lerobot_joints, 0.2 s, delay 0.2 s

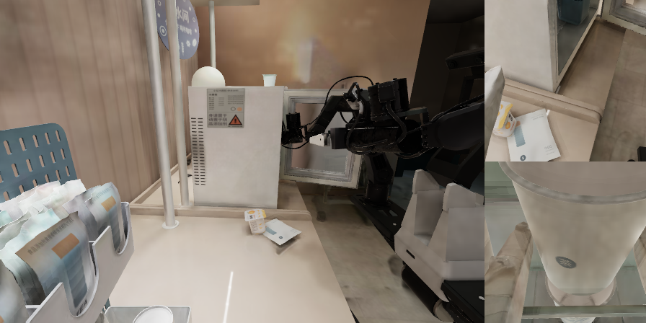R joints -7 114 -52 -55 0 -3, 529 -397 238, 98 -11 -17, -12 -99 0, 61. L joints -32 104 -70 -22 -41 10, 344 -7 325, 28 -94 -21, -96 -29 0, 98. Camera 559 550 428, 1 -96 -28, -100 -1 0
{"right_j1.pos": -7.1, "right_j2.pos": 114.0, "right_j3.pos": -52.4, "right_j4.pos": -55.0, "right_j5.pos": -0.4, "right_j6.pos": -2.6, "right_grip.pos": 62, "left_j1.pos": -31.9, "left_j2.pos": 103.8, "left_j3.pos": -70.0, "left_j4.pos": -21.7, "left_j5.pos": -40.5, "left_j6.pos": 9.9, "left_grip.pos": 100}

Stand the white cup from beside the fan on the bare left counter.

{"right_j1.pos": -7.0, "right_j2.pos": 112.8, "right_j3.pos": -53.1, "right_j4.pos": -53.0, "right_j5.pos": -0.4, "right_j6.pos": -2.6, "right_grip.pos": 54, "left_j1.pos": -31.9, "left_j2.pos": 103.8, "left_j3.pos": -70.0, "left_j4.pos": -21.7, "left_j5.pos": -40.5, "left_j6.pos": 9.9, "left_grip.pos": 100}
